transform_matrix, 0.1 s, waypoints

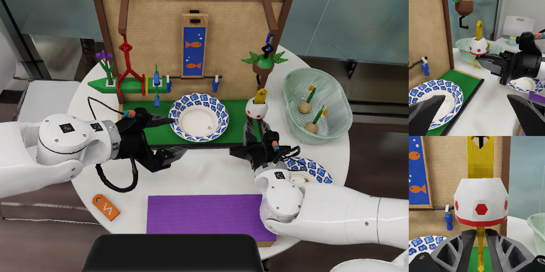R 491 -202 155, 100 2 -1, 2 -100 -2, 8. L 403 -8 223, 43 -81 -39, -87 -49 5, 68. Camera 3 -3 847, 53 -8 -84, -6 -100 6
right matrix: 0.008 0.018 1.000 0.491 -0.016 -1.000 0.018 -0.202 1.000 -0.016 -0.008 0.155; gripper: 0.008
left matrix: 0.227 -0.872 0.433 0.403 -0.321 -0.487 -0.813 -0.008 0.920 0.045 -0.390 0.223; gripper: 0.068

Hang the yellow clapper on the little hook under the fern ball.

right matrix: -0.026 -0.060 0.998 0.507 0.001 -0.998 -0.060 -0.205 1.000 -0.001 0.026 0.149; gripper: 0.000
left matrix: 0.209 -0.889 0.408 0.404 -0.322 -0.457 -0.829 0.024 0.923 0.042 -0.382 0.228
